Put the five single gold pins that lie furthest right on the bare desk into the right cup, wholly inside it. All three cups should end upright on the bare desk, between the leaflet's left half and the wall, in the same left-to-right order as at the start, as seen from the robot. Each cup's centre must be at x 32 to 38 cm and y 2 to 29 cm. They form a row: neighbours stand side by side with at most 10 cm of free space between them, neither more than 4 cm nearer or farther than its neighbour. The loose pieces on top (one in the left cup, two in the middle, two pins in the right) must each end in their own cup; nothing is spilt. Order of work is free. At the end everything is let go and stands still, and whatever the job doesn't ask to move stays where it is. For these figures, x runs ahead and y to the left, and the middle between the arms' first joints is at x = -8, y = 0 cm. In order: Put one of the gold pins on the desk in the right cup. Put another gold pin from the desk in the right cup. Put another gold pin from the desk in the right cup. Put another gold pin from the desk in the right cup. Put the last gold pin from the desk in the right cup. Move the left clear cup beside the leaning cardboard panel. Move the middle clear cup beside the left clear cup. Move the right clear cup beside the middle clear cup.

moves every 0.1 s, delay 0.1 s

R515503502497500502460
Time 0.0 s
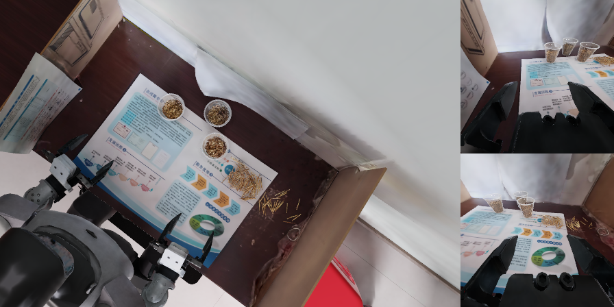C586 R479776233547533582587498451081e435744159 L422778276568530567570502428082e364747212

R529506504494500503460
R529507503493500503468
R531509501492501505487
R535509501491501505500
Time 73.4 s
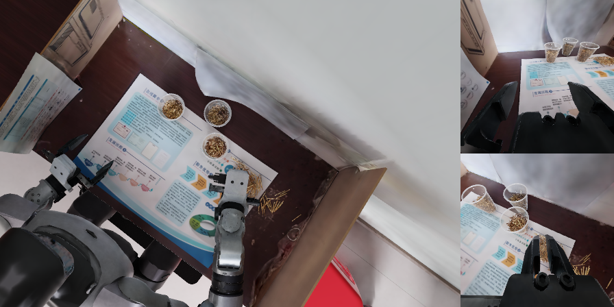C586 R505775262515568572598503478010e491741186 L422778276568530567570502428082e364747212

R526505476499524501500
R525506478499524501500
R525507478500524501500
R526509478500524502500
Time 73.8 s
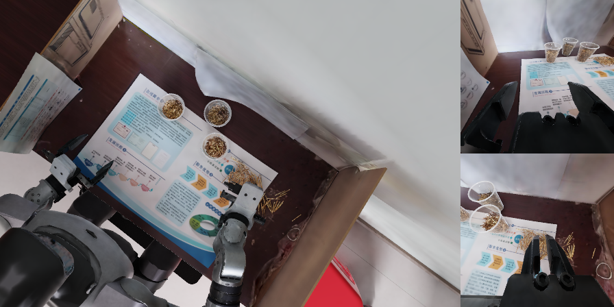C586 R513778254533569564587503452010e488744183 L422778276568530567570502428082e364747212

R527511476499525502500
R527512476499525502500
R526514475499525502500
R525515475499525502500e489514501
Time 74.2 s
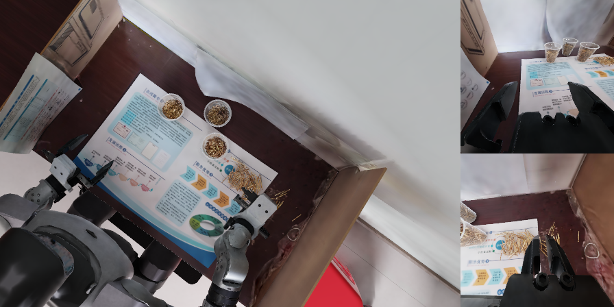C586 R521783246548571551570504428010e485747182 L422778276568530567570502428082e364747212

R525516475499524502500
R517510482499516501500
R517509482499515500500
R515509484499514501500
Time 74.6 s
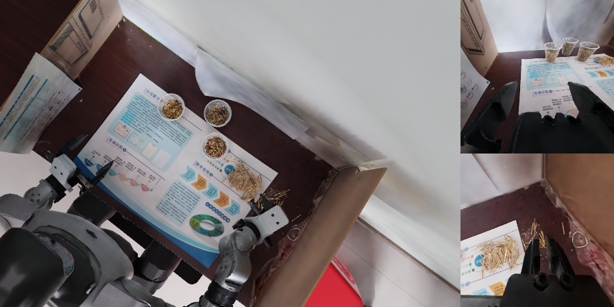C586 R527787240557572540552506415010e482751183 L422778276568530567570502428082e364747212

R515511484499515501500
R512507487499511500500
R510505490500507500500
R509504491500505500500
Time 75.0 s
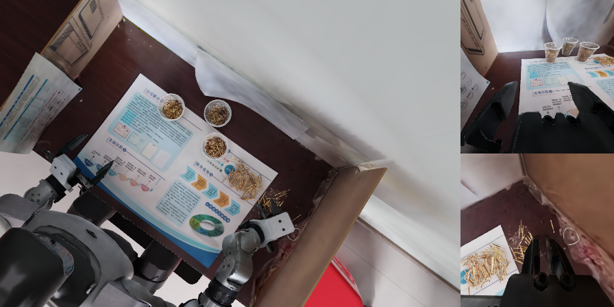C586 R531790236561573531540506408010e481753183 L422778276568530567570502428082e364747212

R508505492499504500500
R507505493499503500500
R506505494500503500500
R506504494
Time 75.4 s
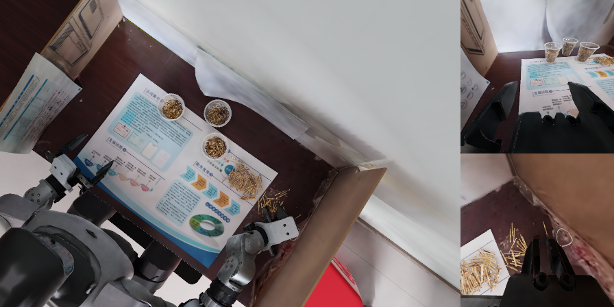C586 R534792233562574528536505407010e481753183 L422778276568530567570502428082e364747212

R505503495500503500500
R504502495
R503501497
R502500498
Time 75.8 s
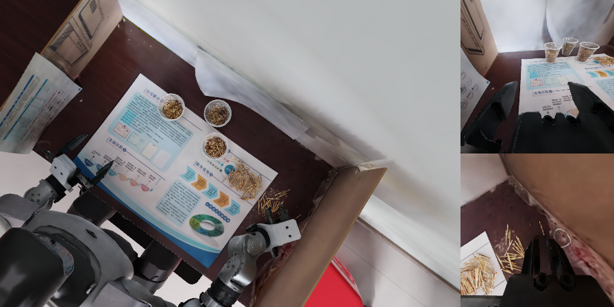C586 R534793232562574527533506406010e481753184 L422778276568530567570502428082e364747212

hold
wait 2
R504505500
R508510500
R506512501
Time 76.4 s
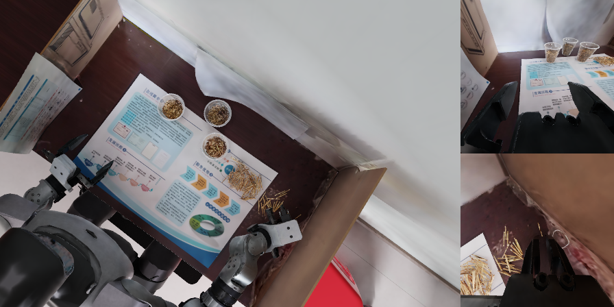C586 R536794232563573526532506406010e481753184 L422778276568530567570502428082e364747212

R501512501
R499507501
R499503502
R495502505
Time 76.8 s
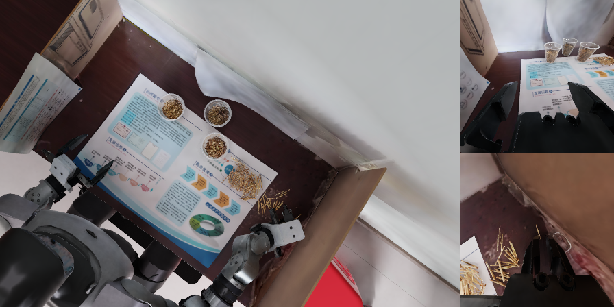C586 R537796232563573526532506405010e482753186 L422778276568530567570502428082e364747212

R493502508
R490502511
R489502512
R495502509
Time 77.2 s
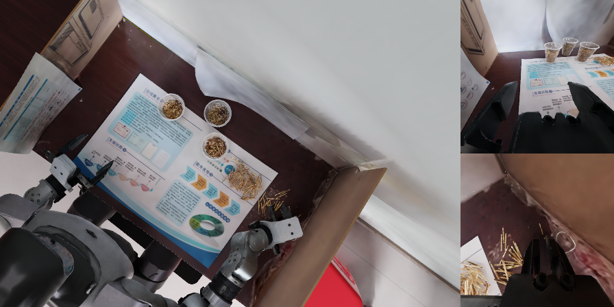C586 R536796234563573525532506405010e481754187 L422778276568530567570502428082e364747212

R501502507
R502503503
R500503501
R498502500499498500495
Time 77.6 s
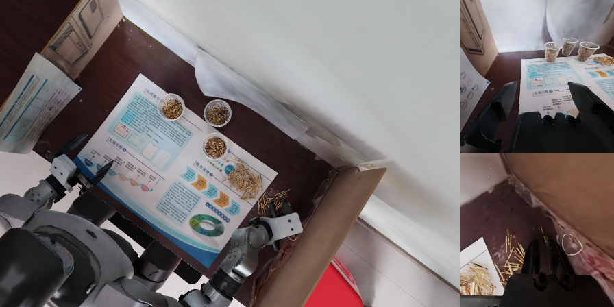C586 R536796236563573526532506406010e482754188 L422778276568530567570502428082e364747212

R498502500499499500495
R498502500
R498503500
R498503501
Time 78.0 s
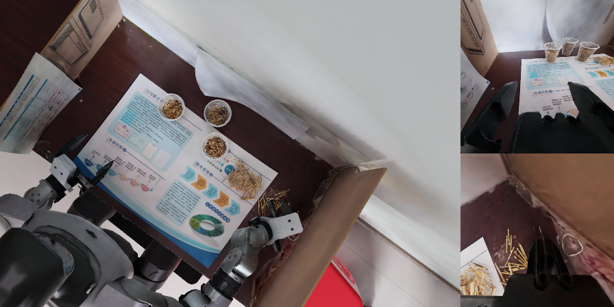C586 R537796236563573526533506406001e482754188 L422778276568530567570502428082e364747212

R498502500
R496502501498499506500
R495502502496499511500
R494503503495499515500
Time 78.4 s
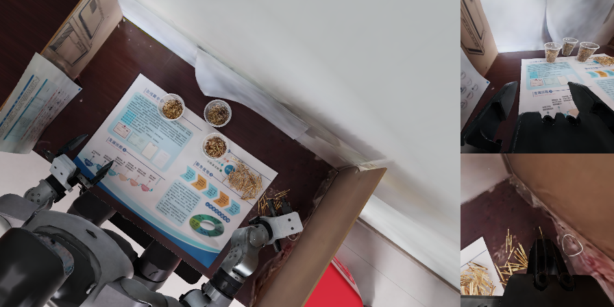C586 R536796236560576525534504406001e483753189 L422778276568530567570502428082e364747212

R494503502495499516500
R494503501495499517500
R494503501495499517500
R495503500497500512500
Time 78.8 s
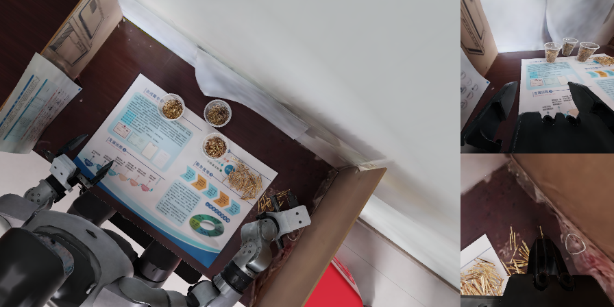C586 R535796238545587521534505406001e487750194 L422778276568530567570502428082e364747212

R496503498499500506500
R497498500
R497493501
R493483508
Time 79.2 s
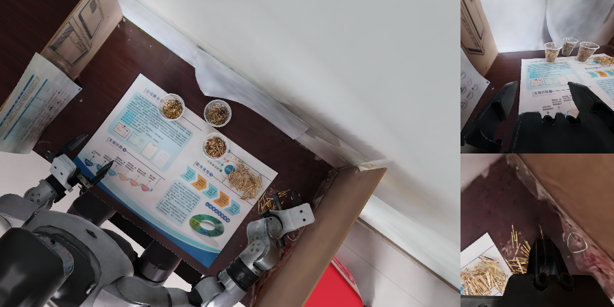C586 R534796237541589519534505406001e489748196 L422778276568530567570502428082e364747212

R489473515
R493476515
R497485511
R501492505
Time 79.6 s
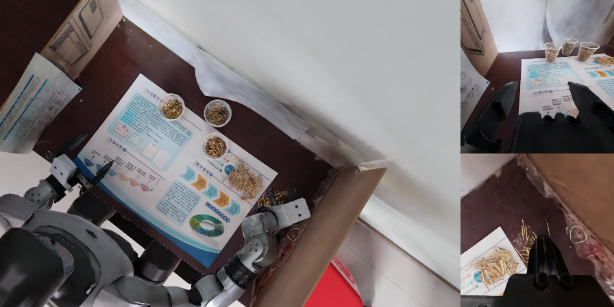C586 R531791240540590518534504406001e489749197 L422778276568530567570502428082e364747212

R502493505
R502494505
R502494505
R501496504
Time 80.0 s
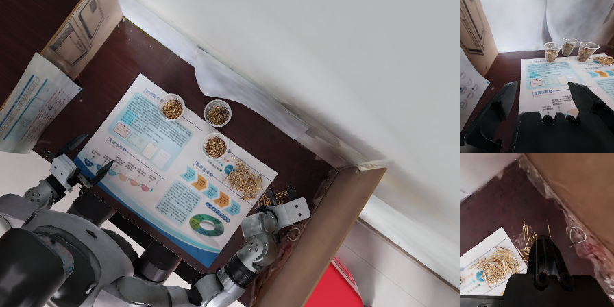C586 R531790240540590519534504406001e489748197 L422778276568530567570502428082e364747212

R501497503
R501498502
hold
hold
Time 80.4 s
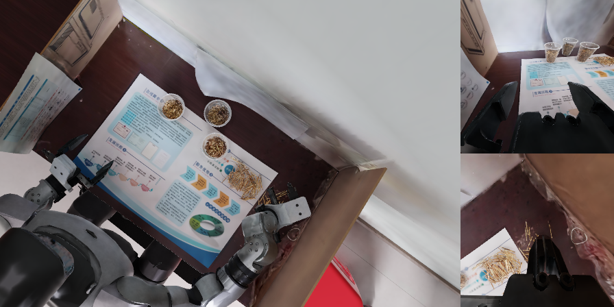C586 R531790241541589520534506406001e489748197 L422778276568530567570502428082e364747212

hold
hold
R501503496500496500510
R502505493500492500509
R503507490499490500506
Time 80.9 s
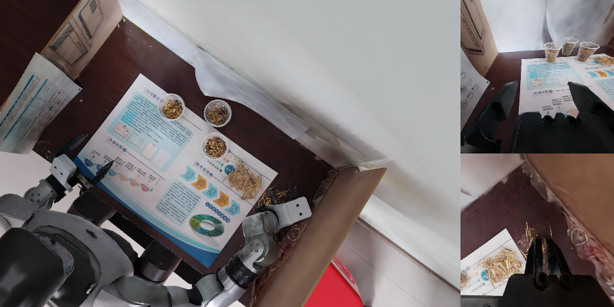C586 R532789241540589523538507408009e489748197 L422778276568530567570502428082e364747212

R501508491497492501500
R500508491497493501500
R500509491498493501500
R502508490498492500500
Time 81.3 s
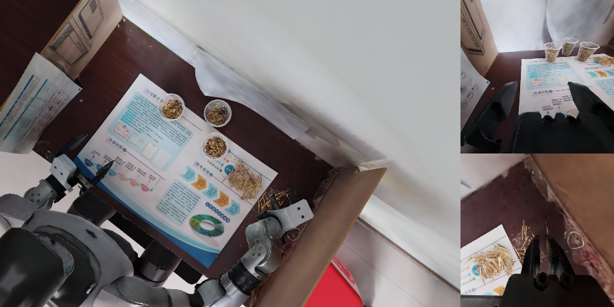C586 R532791239537589527546507411010e490746194 L422778276568530567570502428082e364747212

R501509490498492500500
R500507491498495500500
R500506493
R500504495
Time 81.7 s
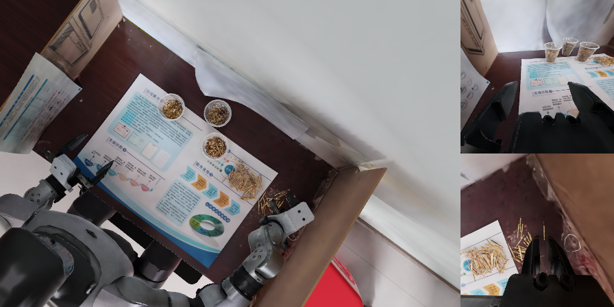C586 R533792238536589529552507415010e491744193 L422778276568530567570502428082e364747212

R500503496
R500503496
R500502496
R500502496
R500502497
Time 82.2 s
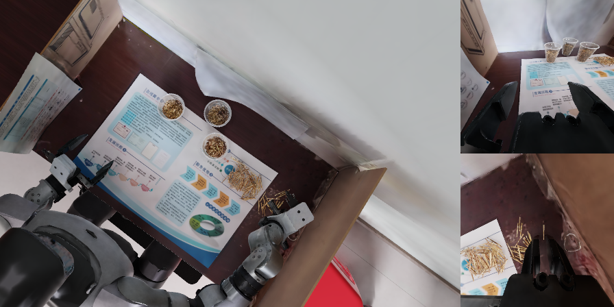C586 R533793237536589528552506415010e491744192 L422778276568530567570502428082e364747212

R500501498
hold
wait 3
R503506501
R506512503
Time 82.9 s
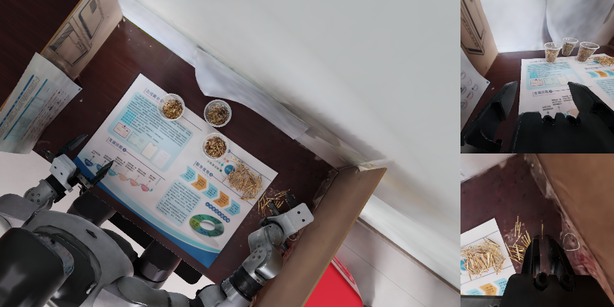C586 R533793236535589528552506415010e491744193 L422778276568530567570502428082e364747212

R506512504
R503510504
R501505502
R500503503
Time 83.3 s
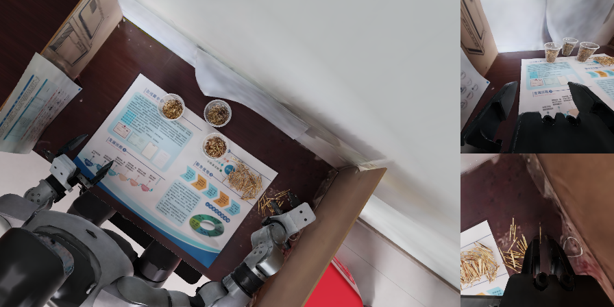C586 R535796237536589527552505414010e491745194 L422778276568530567570502428082e364747212

R498503502500500501495
R498503502500500501495
R497503501
R498503500
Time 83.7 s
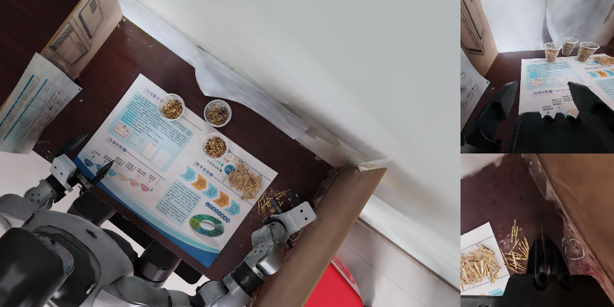C586 R535796238536589529552507415002e491744195 L422778276568530567570502428082e364747212

R498503500
R498503500
R498498501
R498494502
R491484507
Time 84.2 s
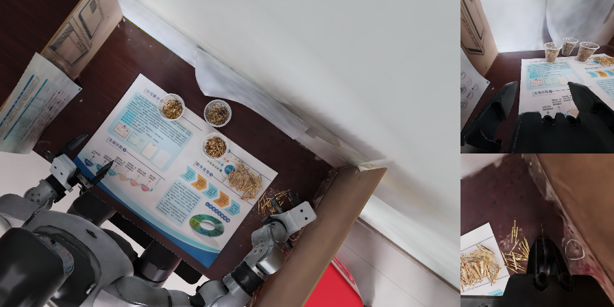C586 R535796237536589527551505414001e491745195 L422778276568530567570502428082e364747212

R485474513
R488476515503499500500
R494485510503499500500
R500493504
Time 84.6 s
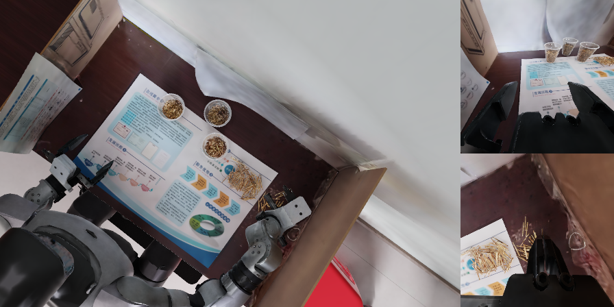C586 R531791240535590526552504414001e491745195 L422778276568530567570502428082e364747212

R500494504
R501495504
R501495503
R501497502
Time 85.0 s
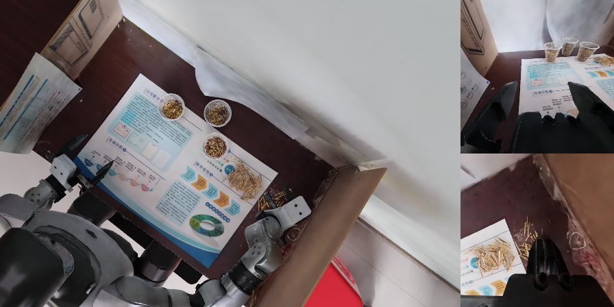C586 R531791240535590527552505415001e491745195 L422778276568530567570502428082e364747212

R501497501
R501498501
hold
hold
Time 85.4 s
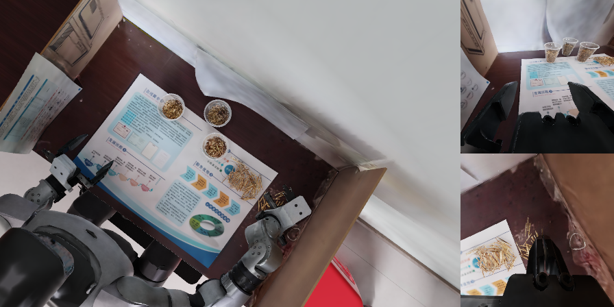C586 R531790241535589528552506415001e491745195 L422778276568530567570502428082e364747212

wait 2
R491492508501493498500
R481484516502486496500
R473478522503480494500
R472478522503479494500
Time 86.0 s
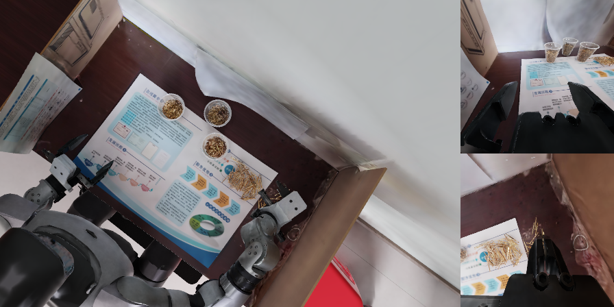C586 R526785245535587534563505422001e491745194 L422778276568530567570502428082e364747212

R471480523504478494500
R470483523504478495500
R469485524504477495500
R468486525505477496500
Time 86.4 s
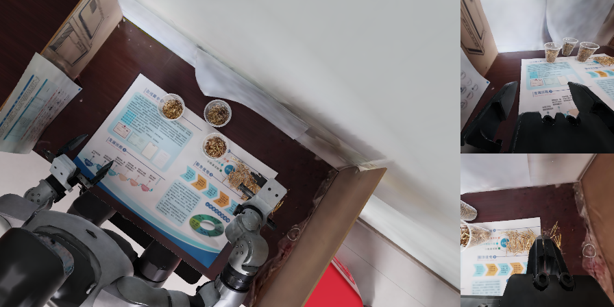C586 R517778253531583547581504441001e491745194 L422778276568530567570502428082e364747212

R468489525505477495500
R469491525505478495500
R468494525505478496500
R467496526505478497500
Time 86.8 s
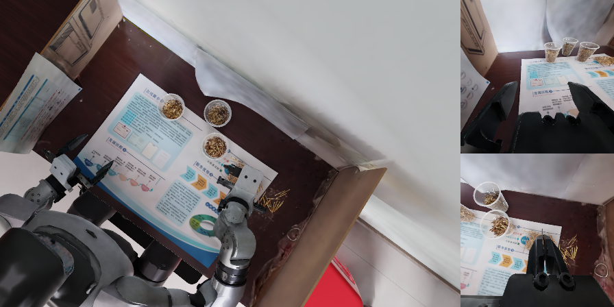C586 R506774262521578560594502465001e492744197 L422778276568530567570502428082e364747212

R467498526506478497500
R469498526506479498500e502496508
R479500517504486498500
R482503515504488499500
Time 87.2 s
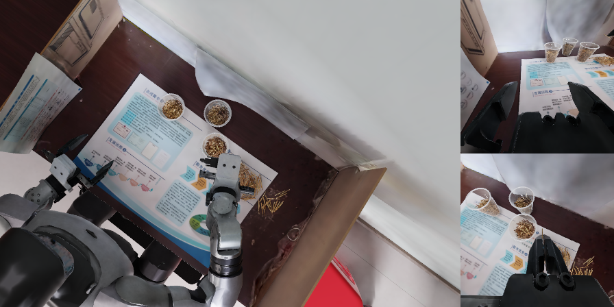C586 R496772271507573568599501488001e492743199 L422778276568530567570502428082e364747212

R482505514504488500500
R483505515504488499500
R486504513503490499500
R490507509502493500500
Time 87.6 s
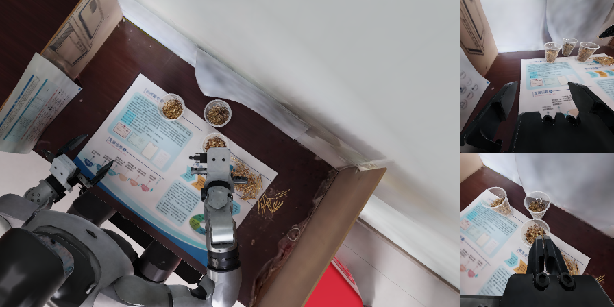C586 R491774275499571571600500502001e492743201 L422778276568530567570502428082e364747212

R494509506501496500500
R496510504501497500500
R497510504
R497510503500497500500
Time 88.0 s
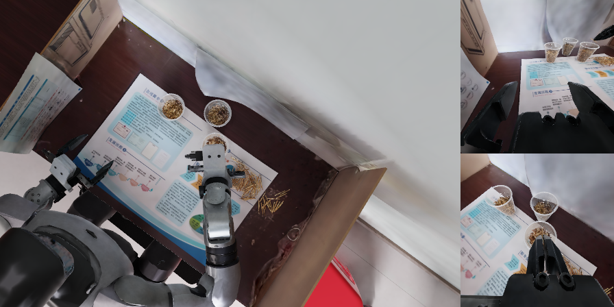C586 R489776276496570571600500506001e492743201 L422778276568530567570502428082e364747212

R497510503
R498509502
R499504502
R499503501
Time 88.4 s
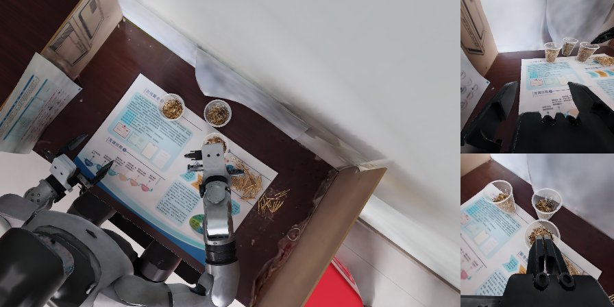C586 R489779277495570571600500508001e492744202 L422778276568530567570502428082e364747212

R499502501
R499502501
R499502501
R499502501
hold
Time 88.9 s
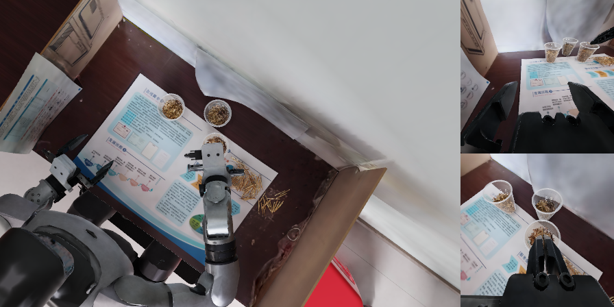C586 R489779277494570571600500508001e492744202 L422778276568530567570502428082e364747212

hold
hold
hold
R499500500500499500509 L513504507499503501494
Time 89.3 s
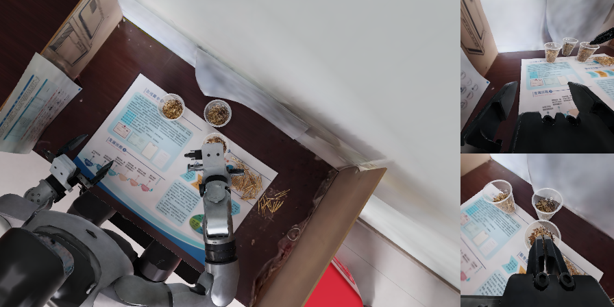C586 R489779277494570571600500508001e492744202 L422778276568530567570502428082e365749214

R499500500500499500509 L525508514497505502494
R500500500500499500506 L524509513497505503500
L523511512495506504500
L527512514495507505500
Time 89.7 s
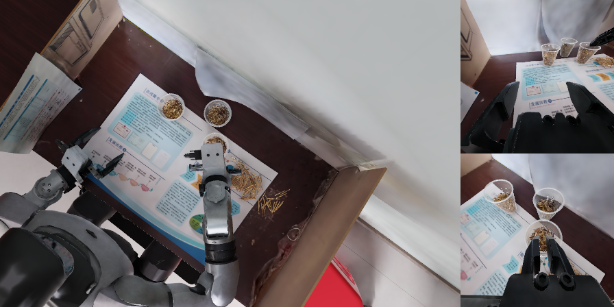C586 R488779277493570571600500509010e492744202 L430780281571533562565502424076e368756221

L533513517495508504500
L521512510495505504500
R500490500502500500500 L521515509495505505500
R500481500504500500500 L526513513495506504500
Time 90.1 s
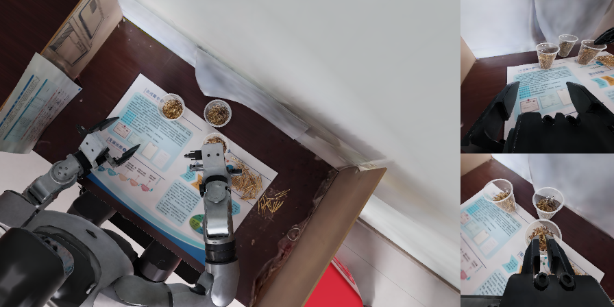C586 R489779277494570571600500509010e492744201 L439783287574537556560502420076e374764231

R500473501506500501500 L534513518496508504500
R502479486507506501500 L528515515495506504500
R504486471506512501500 L524514512496504503500
R503490471506511501500 L517510508497502502500
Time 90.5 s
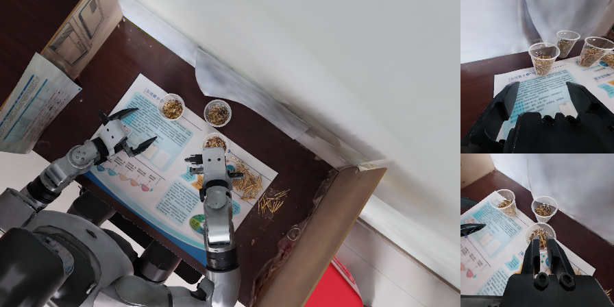C586 R490774271498566575600500502010e491744196 L450786293577542549554501416076e380768240

R503487473507512500500 L510505504
R506489470508514499500 L504501501
R505491473507512499500 L503498501
R506489474507512498500 L503497501
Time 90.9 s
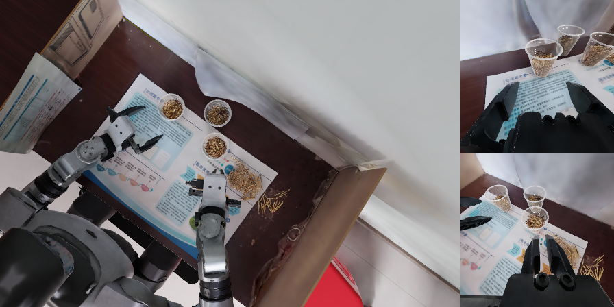C586 R492773260510562578599500487010e487745182 L452788293576544548553501415076e383769243

R507491470507514498500 L503497501
R505493472506513499500 L503497501
R506491475507512497500 L503497501
R507493476506511497500 L502498500
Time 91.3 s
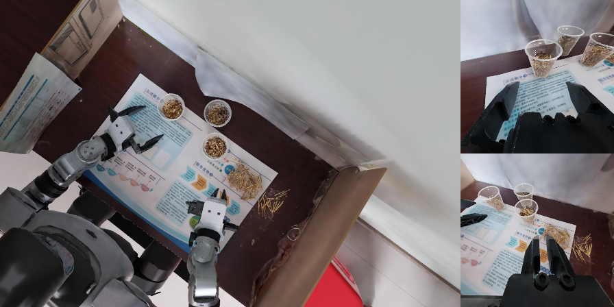C586 R493771250522557579596501472010e479744170 L452787294576543548553501415076e383769243

R506497475505511497500
R505495483505508497500
R503496486504506498500
R502498487502505499500
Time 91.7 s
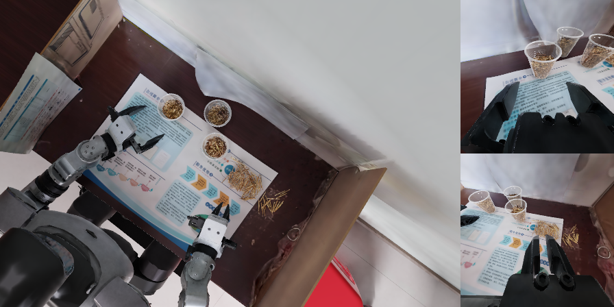C586 R495771243533553578592500461010e472743163 L452787294577543548553500415076e383769243

R501500487502505499500
R500500489502504499500
R500500490501504499500e492491491
R500500491501503500500e495490492
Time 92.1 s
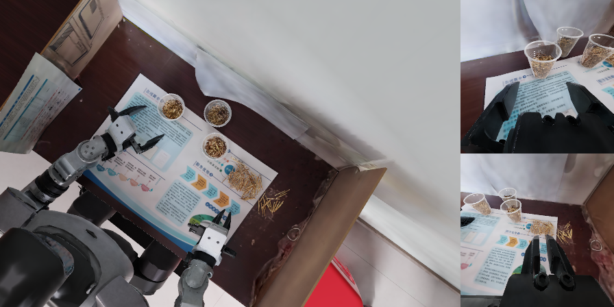C586 R496771239538551577590500456010e468742160 L452787293577543548553500415076e383769243

R499501490501503500500
R498503490501503501500
R499503493
R498502496
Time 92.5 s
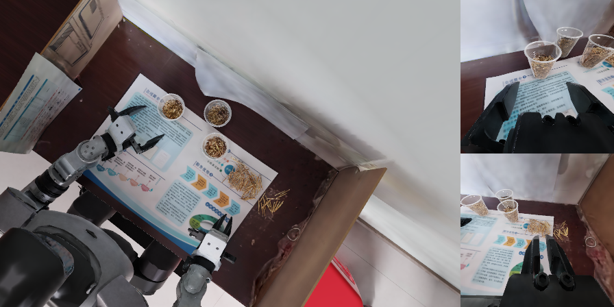C586 R497770237541549577588499453010e466740158 L452787293577543548553500415076e383769243

R498502497
R498503497
R498503497
R498503497
R498503497
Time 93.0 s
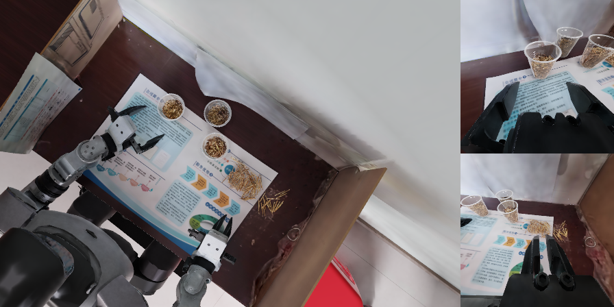C586 R497770236541549577588499453010e466740158 L452787293577543548553500415076e383769243

R498502498
hold
hold
hold
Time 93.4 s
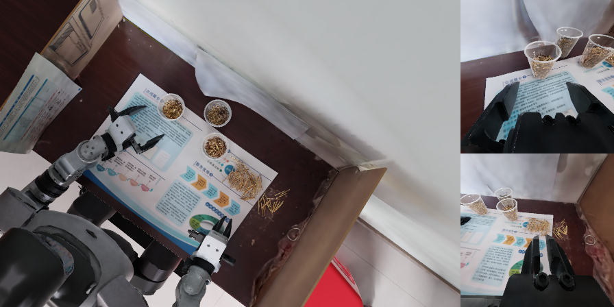C586 R497771236541550576588500453010e465740158 L452787293577543548553500415076e385769244

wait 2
L512502508
L523503516
L529506520
L524509517
L515508511
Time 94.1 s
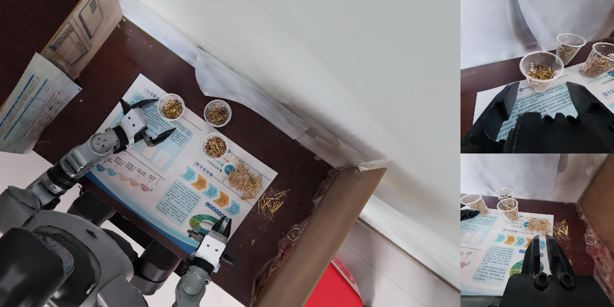C586 R497771236541550576588500453010e465740158 L462787299578542546552499414076e391769249

L510504509
L509502508
L507500507501500500492
L503500504501499500492
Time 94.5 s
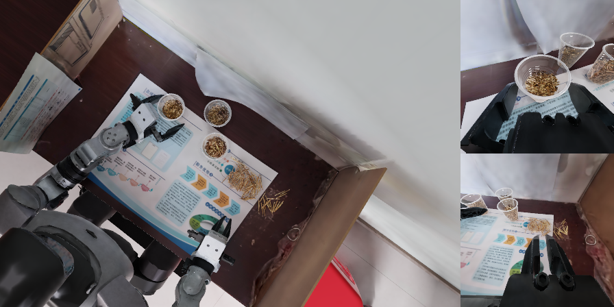C586 R497771236541550576588500453010e465740158 L465789300577544546552499414073e394769252

L500499503502499500484
L500498503502499500484
L500498503502500500484
L500499502501500500484
